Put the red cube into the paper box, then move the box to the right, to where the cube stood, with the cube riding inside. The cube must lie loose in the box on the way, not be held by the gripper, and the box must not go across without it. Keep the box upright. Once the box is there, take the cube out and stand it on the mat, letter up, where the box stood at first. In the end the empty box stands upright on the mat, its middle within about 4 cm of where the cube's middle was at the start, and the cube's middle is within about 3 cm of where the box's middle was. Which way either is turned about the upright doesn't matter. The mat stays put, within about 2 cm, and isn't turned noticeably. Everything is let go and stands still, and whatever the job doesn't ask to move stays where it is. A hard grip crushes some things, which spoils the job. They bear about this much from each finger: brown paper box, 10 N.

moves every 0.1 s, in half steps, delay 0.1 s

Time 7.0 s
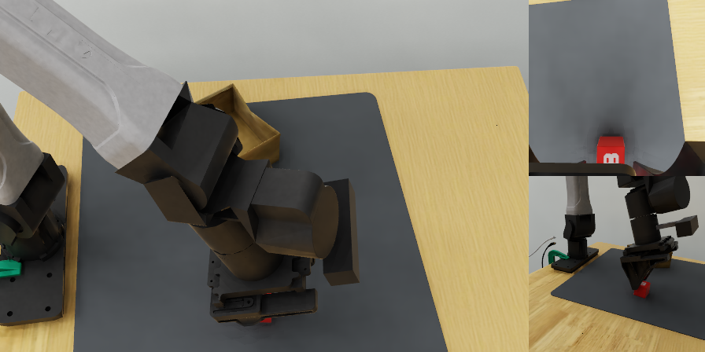C555 R495664323534594499498500400051

R504518505501500503495
R502508505501500503495
R502502505500500500491
R504500505500500500491
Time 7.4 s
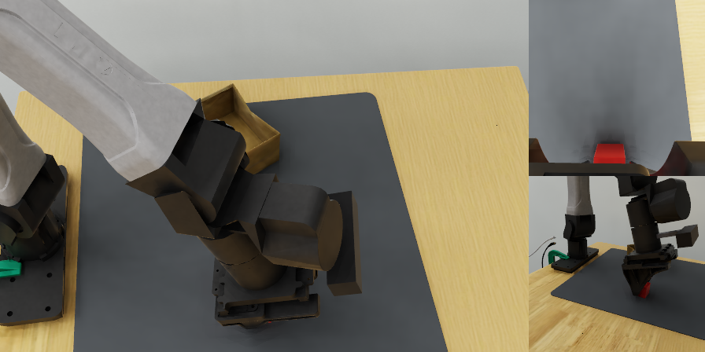C555 R496667323533594499498500400044

R503500504500500500495
R503500504500500500491
R503498504500500500491
R503498504500502500491
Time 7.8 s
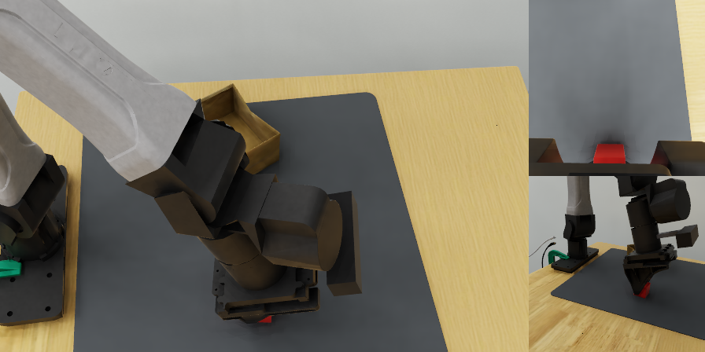C555 R496667323533594500498500400029

R502498501500502500491
R502498501500502500495
R502500501500500500495
R515484497498500495495
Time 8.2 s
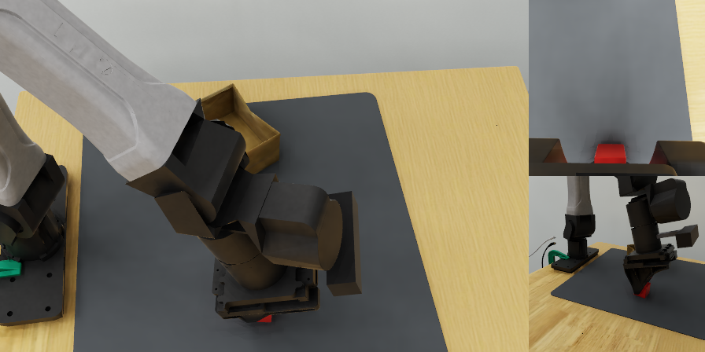C555 R496667323533594499498500400027

R527468491496500491505
R526424493497492492500
R521382495498484495500
R514360512497472489500
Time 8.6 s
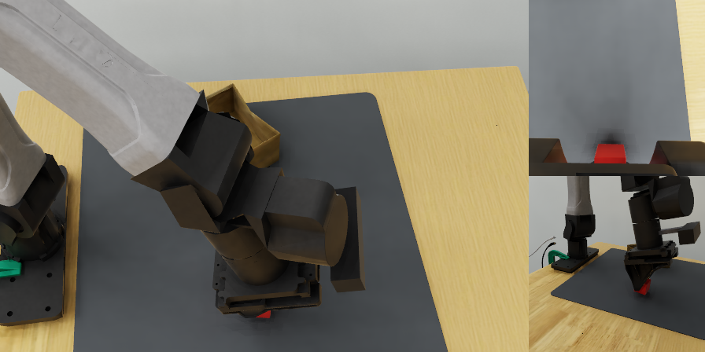C555 R495663323530596501498501400027

R510352530497462485500
R497388555497458485500
R489424564498460486500
R480450570498462490500
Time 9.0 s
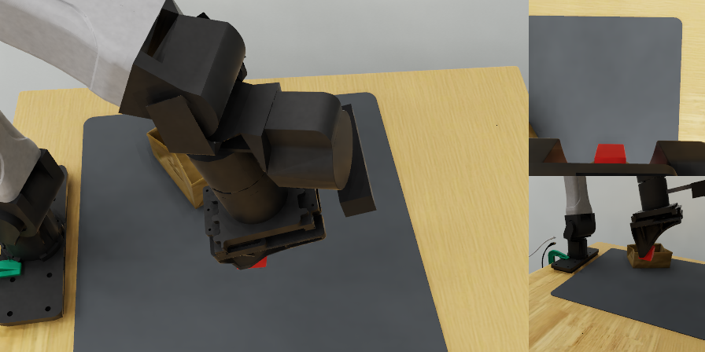C555 R494645330530595506515501401027

R485464546500474491500
R484474548500476491500
R475482557499474493500
R463486573498470495500
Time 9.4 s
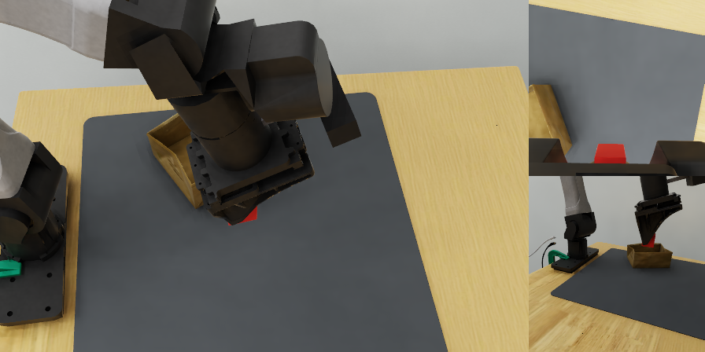C555 R491641340530595511531501405027

R467492551499482497500
R466496548501486498500
R463498555498484499500
R454498568498478499500
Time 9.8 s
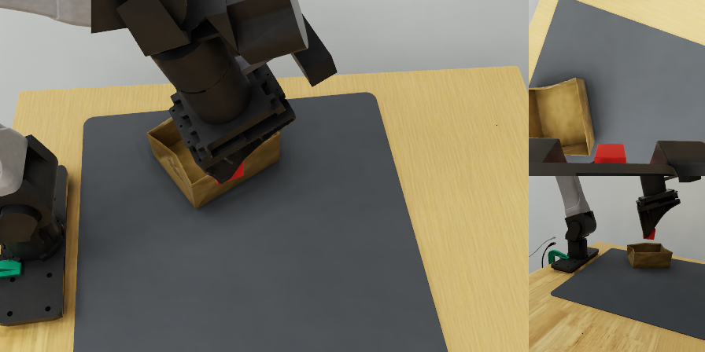C555 R487639351530594516545501411027

R466496545499488497500
R467502542499490497500
R468506544498488499500
R468508549498486499500
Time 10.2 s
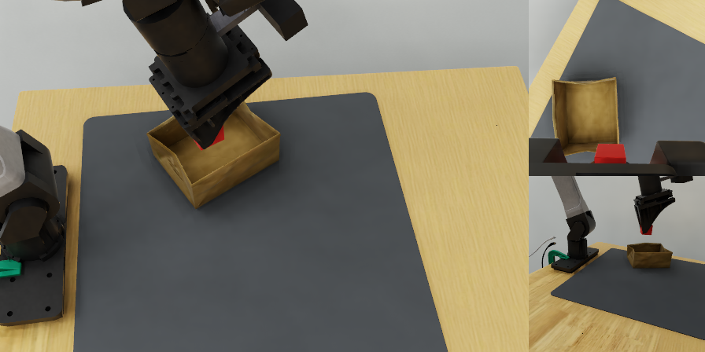C555 R481640362527594519556501417027

R476504542499490497500
R486502522
R495512511
R501520503499502497500
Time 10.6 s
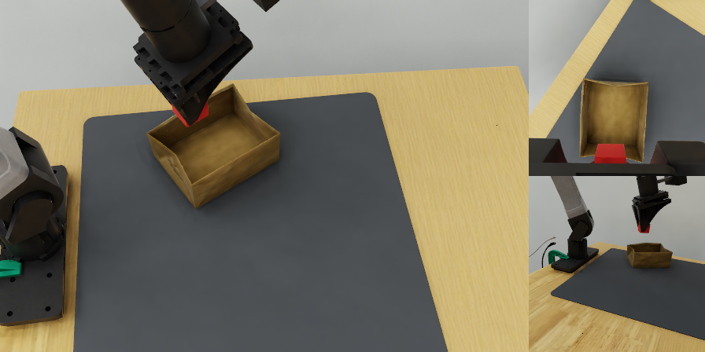C555 R477641369525594522562502422027

R500524500
R501522498
R500522500
R500522500
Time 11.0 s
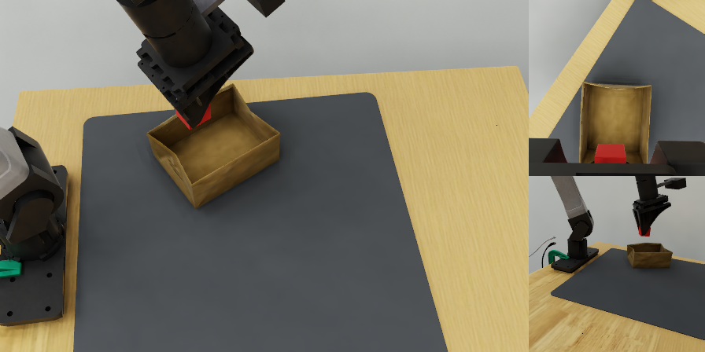C555 R478644371526594522562501422027

R498522499496500498500
R499520497
R498514495
R501508494
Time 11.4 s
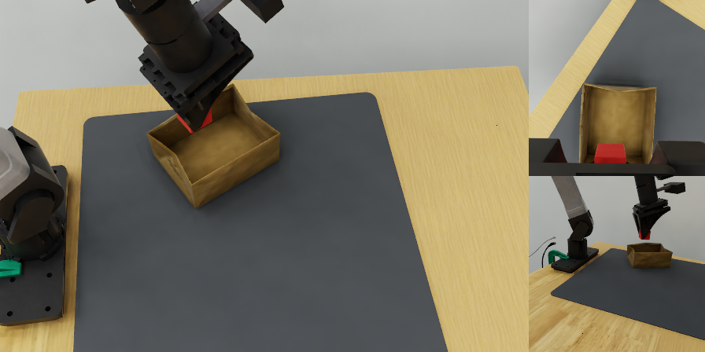C555 R478647371526594522563501422027

R501506494
R500506496
R500504496
R498504495
R500504496
R500502496
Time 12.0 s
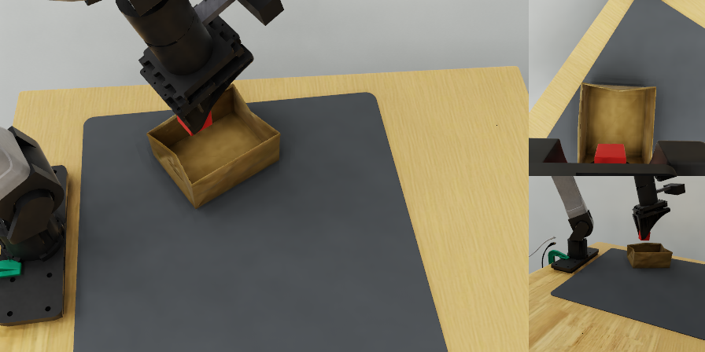C555 R478647371526594521562500422027

hold
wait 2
R505514503
R509528505
R512552506499502502500
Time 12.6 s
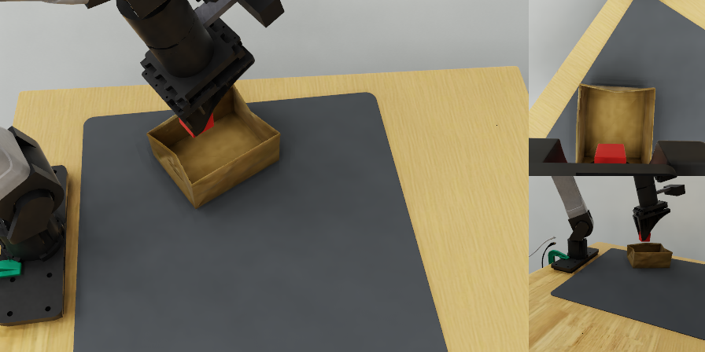C555 R478649371528594522562500422027

R514572507
R512574506497504505500
R509570505497504505500
R507550504498504504500
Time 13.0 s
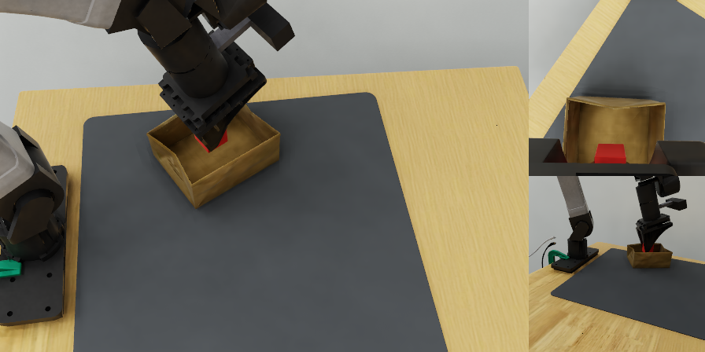C555 R482660373528593522562499421027

R504538502497504505500
R502520501
R500510500
hold
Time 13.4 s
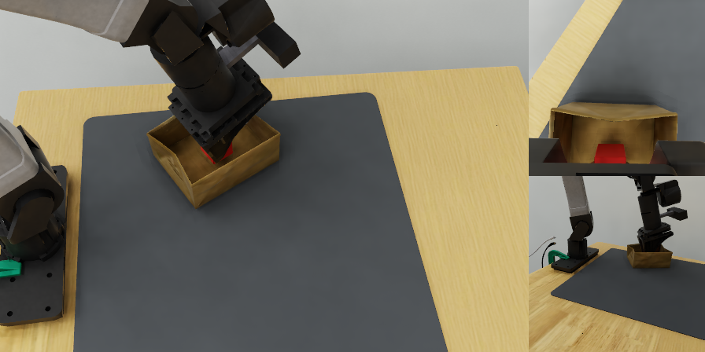C555 R483665374527594520561500421027

hold
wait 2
R500502500502502501519
R500502500502502501519
R500502500500500500512
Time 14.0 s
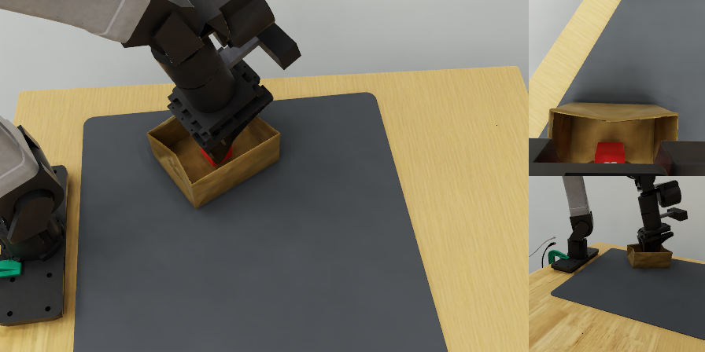C555 R483666374527594520560500420040

hold
hold
hold
hold
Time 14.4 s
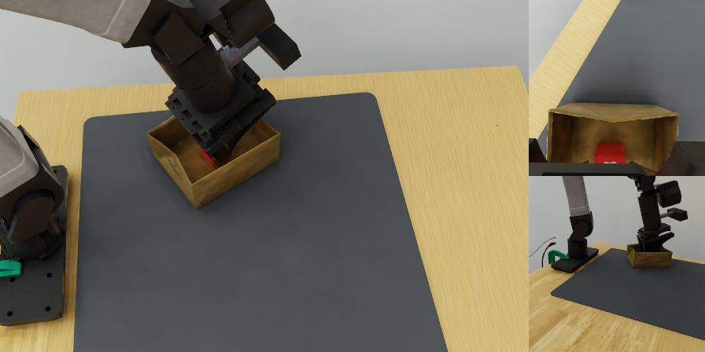C555 R483666374527594520560500420044

hold
R510486507504500497500
R518472514505500494500
R510434507505500494500
R500396500505500496500
R500366491506500492500
R506356485508500488500
R525400468508500488500
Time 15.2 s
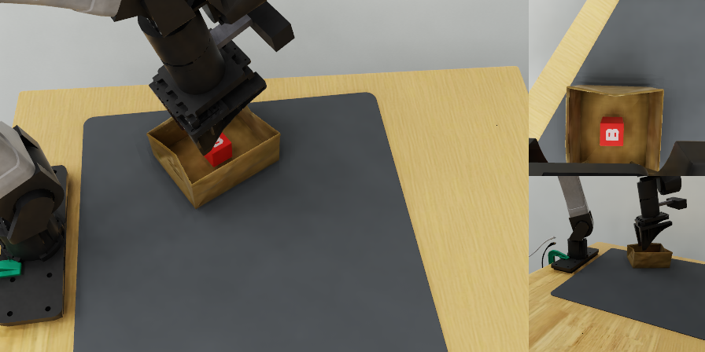C555 R479653371523596517560500420044

R542444458506498488500
R541474456505494491500
R532480465503490495500
R523480482505488496500
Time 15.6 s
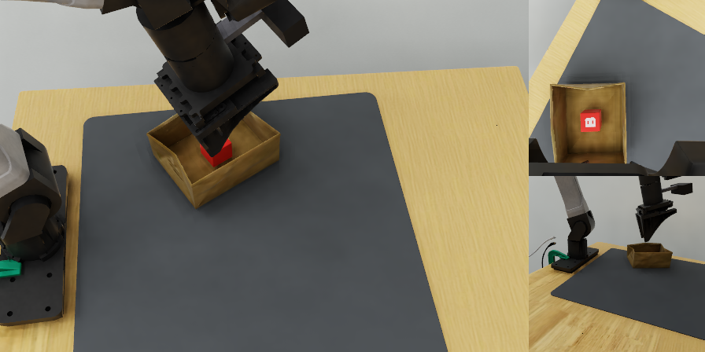C555 R483646363526595517556499417044

R520490497505488496500
R519498503505490496500
R518502505505494496500
R513506502504496497500
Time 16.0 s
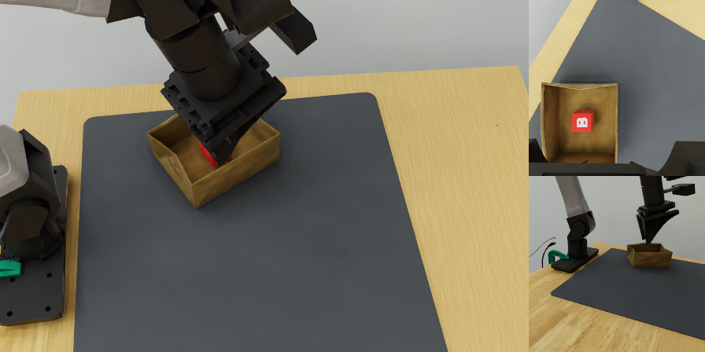C555 R485647362527595519559499419044

R506512501
R503516499
R503518499
R503512499
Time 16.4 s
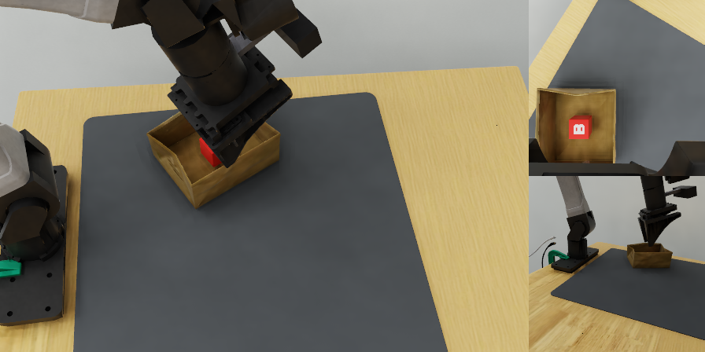C555 R487649362527594519559499419044

R501508498
hold
hold
hold
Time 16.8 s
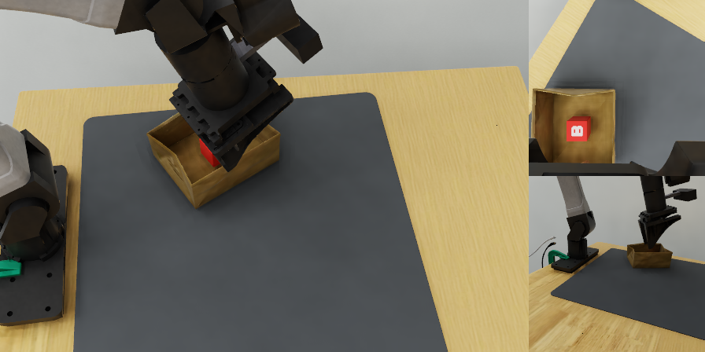C555 R487650362527594519559499419044

hold
hold
hold
hold
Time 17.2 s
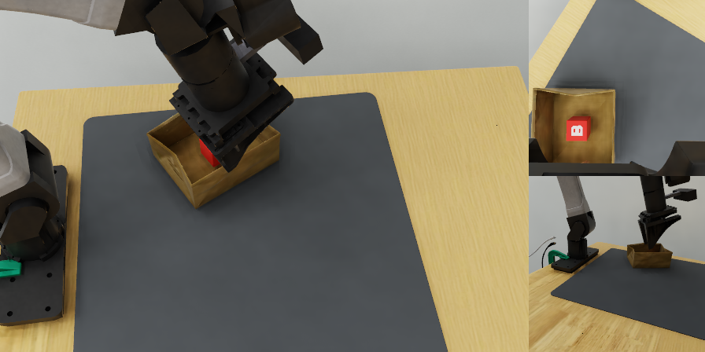C555 R487650362527594520560500420044

hold
hold
R505514503501500498495
R511530505501502498495
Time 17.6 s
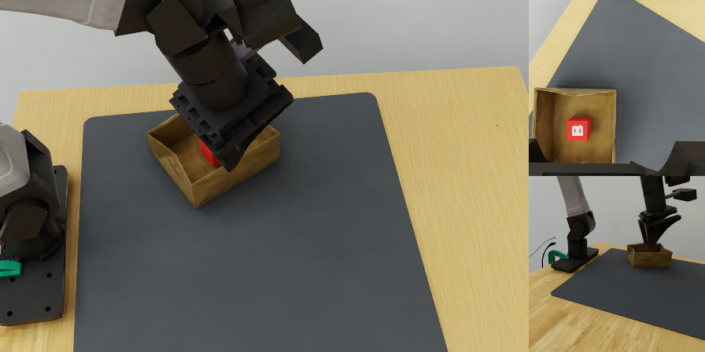C555 R487651362527594521560500420043

R512548508499502502495
R509558509500502504495
R504542506500502504495
R499528506500502504495
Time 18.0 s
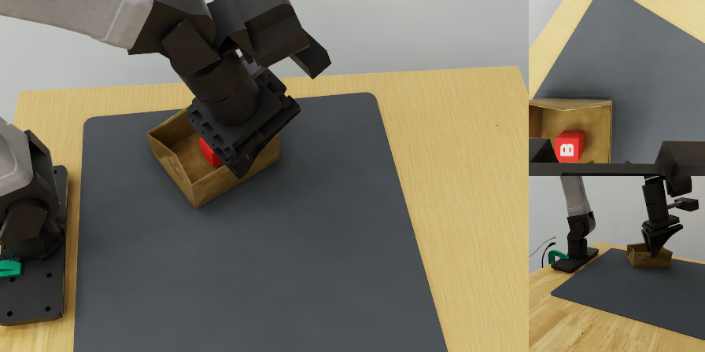C555 R490658363528594521560500420031

R503520508
R503514508500502500495
R495510506
R495504504499502502495
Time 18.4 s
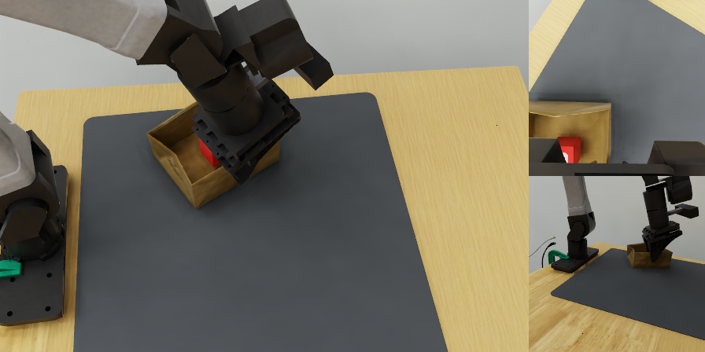C555 R491662363528594521560500420027

R498500504499504502495
R498500504499504502495
R500500504500504500495
R500498504500502500495
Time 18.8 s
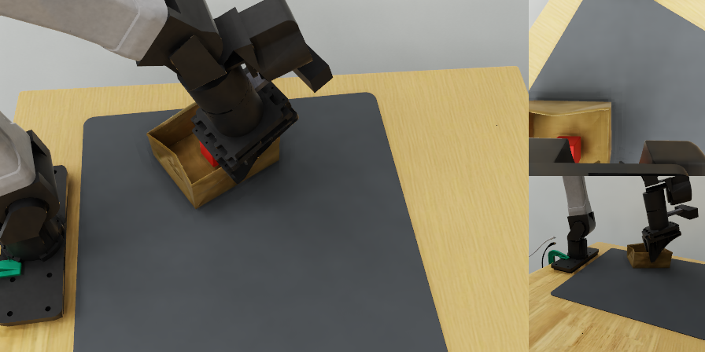C555 R490662363527594521559500420018

R499498502500502500495
R502498501500500500495
R502498501500500500495
R502498501500500500495
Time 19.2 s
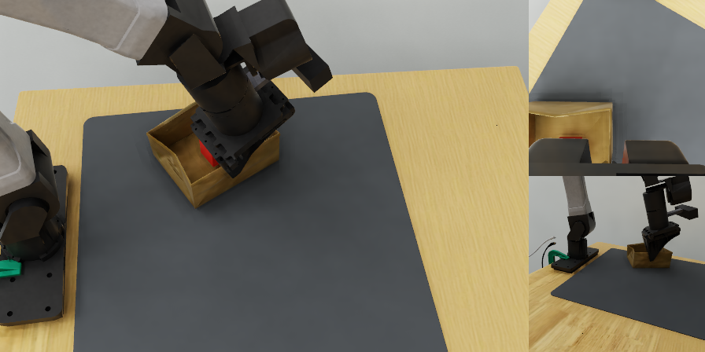C555 R490662364527594521559501419005

R502498501500500500495
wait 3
R512486504500500496509
R520474508502500492500
R522456509502500496500
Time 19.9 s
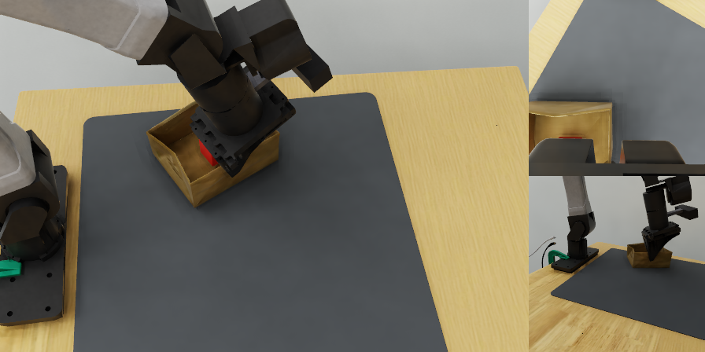C555 R490662364527594521559501419001

R521442506500500500500
R520456506
R518476505
R508490502
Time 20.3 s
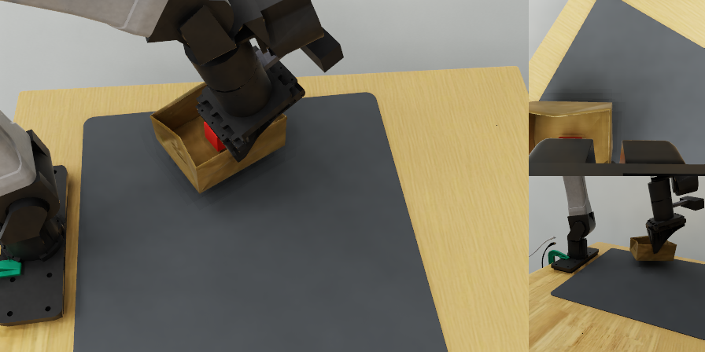C555 R492655365527594521559501419001

R504494500
R506492501
R506492501
R506492501
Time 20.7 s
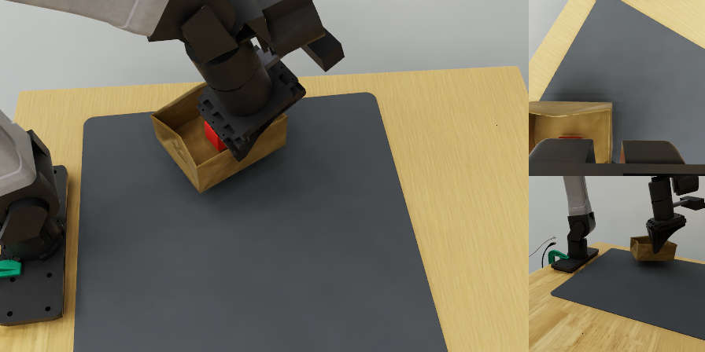C555 R492655365526594521559501419001

R506494501
R503496499
hold
hold
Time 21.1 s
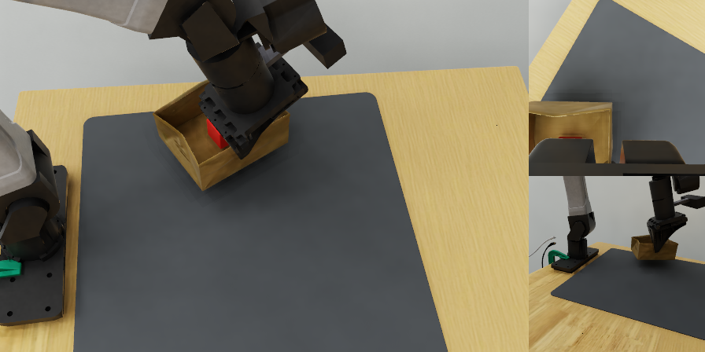C555 R493655365527594521559501419001

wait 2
R501498489499504497500
R500500478499510497500
R500500453498522499500
R499500428498536499500
R494502411498544499500
R485506407497546501500
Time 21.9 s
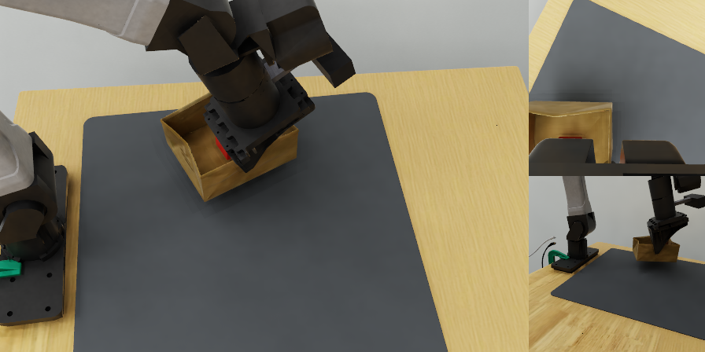C555 R495654358531594518549501413001

R478512433498532504500
R478516433498532504500
R479516426500538504500
R479514440501532503500
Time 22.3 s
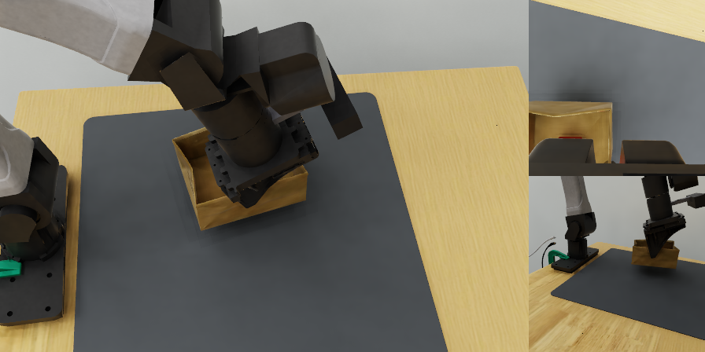C555 R495653345534594510530499405001

R480512438501532503500
R479512431501536503500
R480512443501530503500
R483512442503532504500
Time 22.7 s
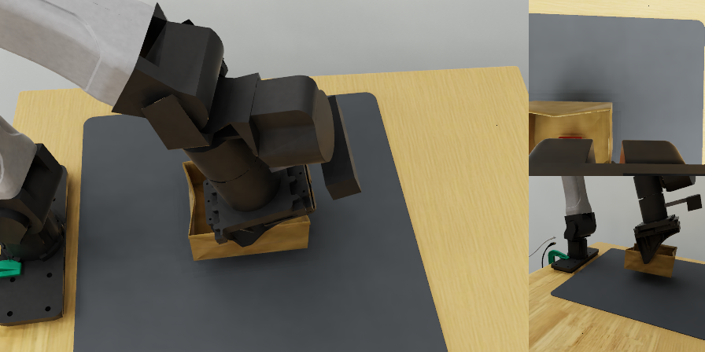C555 R494653334535594503511499401001

R485514434503536504500
R488514444503532504500
R494512441502532501500
R500506430501536498500
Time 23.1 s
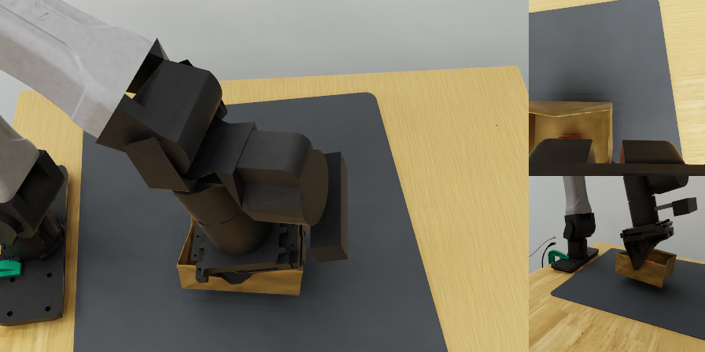C555 R492655324533594497494499400001

R502516427501538498500
R502528438501532498500
R499536466502520501500
R497538485502512501500
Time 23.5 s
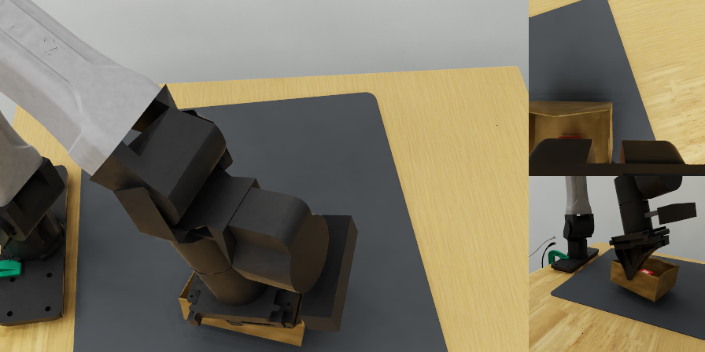C555 R493657314534594492477500403001

R492532498501506503500
R483528503504506506500
R478526504504506506500
R480524503504504506500
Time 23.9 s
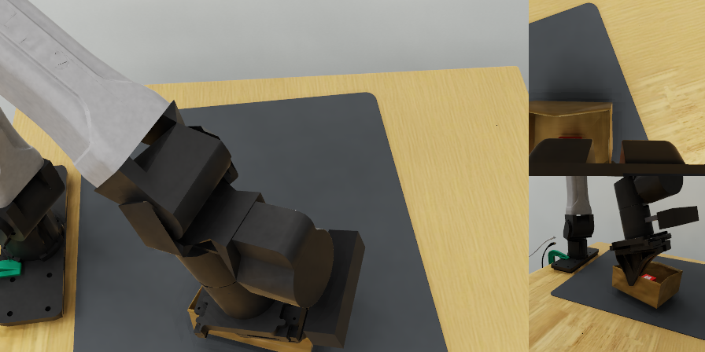C555 R494658312536593490475499403001

R480524503504504506500
R480522503504504506500
R483518503502504505525
R490510502501502503525
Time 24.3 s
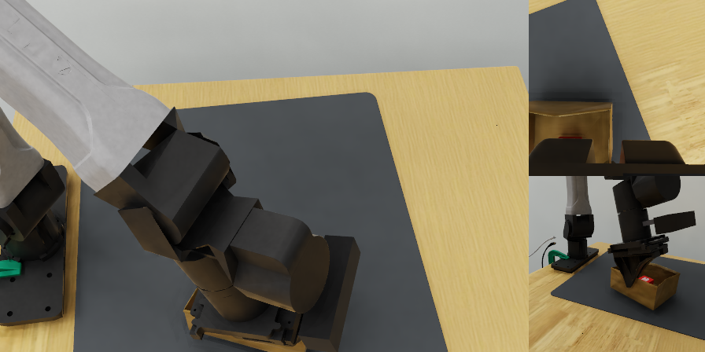C555 R493660312534594491474500404007

R496504500500502500514
hold
hold
hold
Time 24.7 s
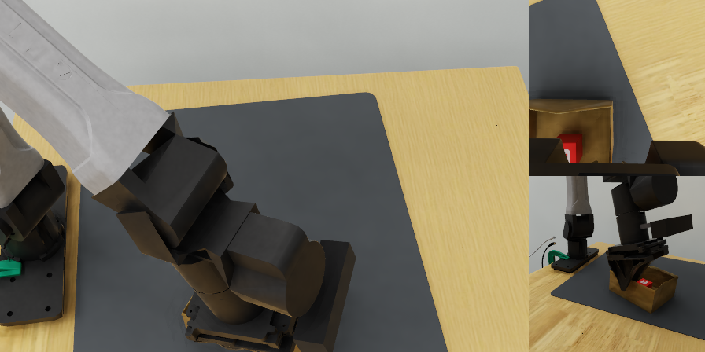C555 R492661312533594491473500404025

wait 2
R510486494497500496500
R519474489496500494500
R512440490496500494500
R502406492498500495500
R496382507496500494500
R497374523494498490500
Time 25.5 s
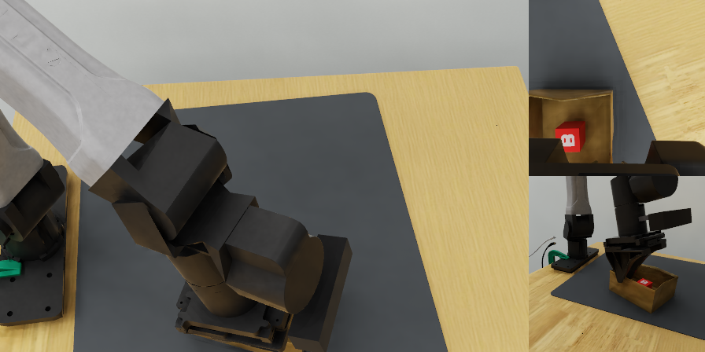C555 R489655313528596493472501404025

R508416545495498488519
R520456553495498488519
R519484555498500495510
R512494547
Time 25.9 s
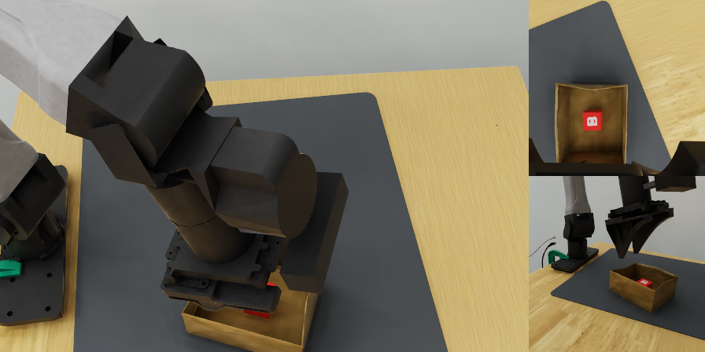C555 R489644320531595491473500404047

R506496532
R503504520
R503510511
R505512507
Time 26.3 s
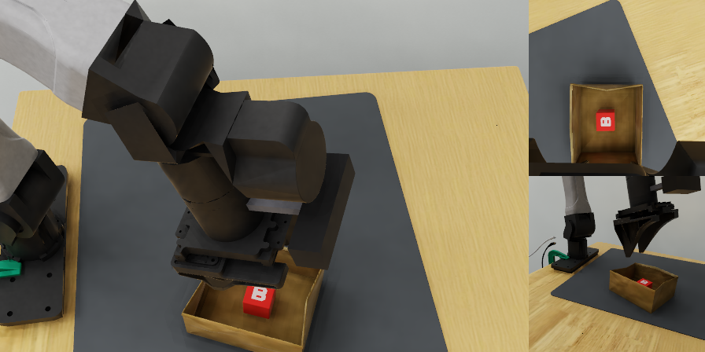C555 R490645324531595491471500404045

R504512509
R504512509
R504514509
R504516509
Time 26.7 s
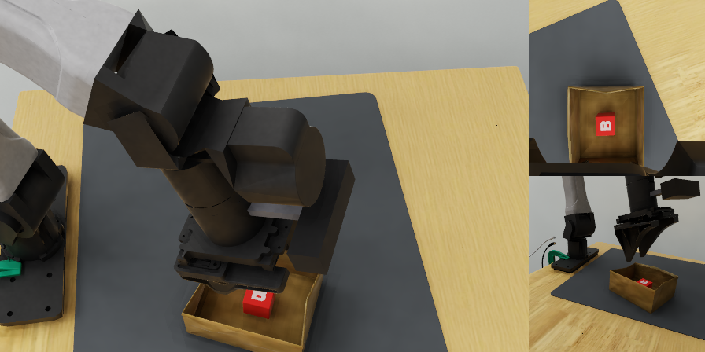C555 R491648324532594490470500404045

R504512509
R503508508
R501504507
R501504507
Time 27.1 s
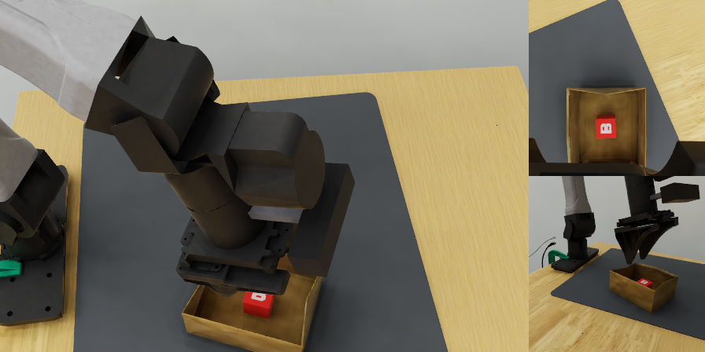C555 R491649324533594490470500404045

R501504507
R501502507
R501502507
R500502504
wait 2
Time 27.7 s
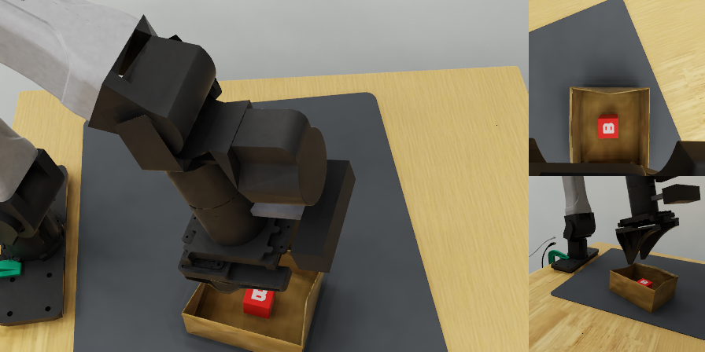C555 R491650325532594490472500404045

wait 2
R504514500500498500500
R510528498
R516550499500496500500
R519564498499494502500
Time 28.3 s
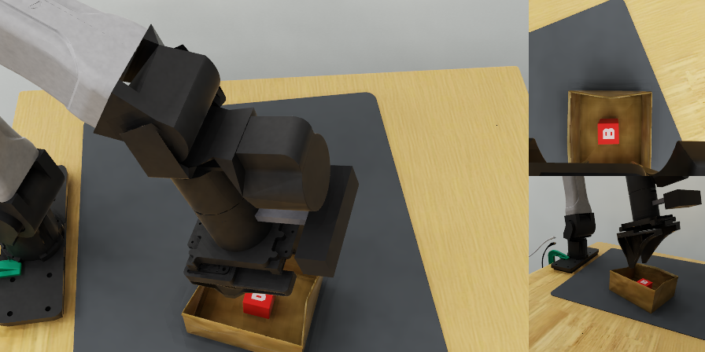C555 R493653325533594490472500404045

R515566501501492503500
R513562500500492504500
R511544501501494503500
R509532500501494503500
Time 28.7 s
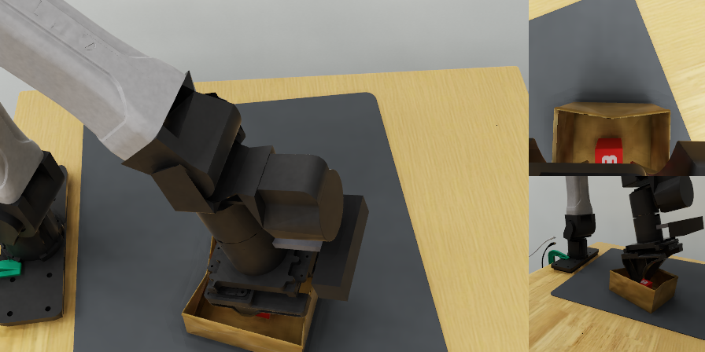C555 R496664325533594491473500404045

R503514499500494500500
R502506501
hold
hold
